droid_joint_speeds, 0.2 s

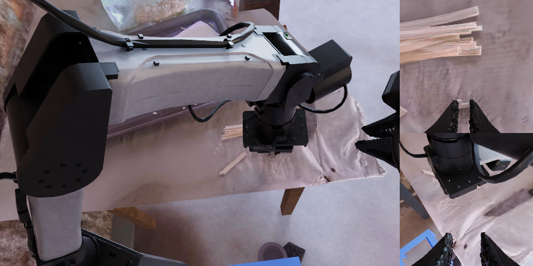R joints 19 85 57 -30 -43 -47, 291 -90 145, 16 76 -63, 98 -21 -1, 25. L joints -42 123 91 -58 0 -60, 298 39 13, -1 0 -100, 30 -95 0, 12. Camera 75 2 536, 36 31 -88, 35 -92 -18

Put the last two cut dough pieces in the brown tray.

[0.00, 0.00, 0.00, 0.00, 0.00, 0.00, 0.72, -0.01, -0.01, -0.02, 0.02, -0.03, -0.01, 0.96]
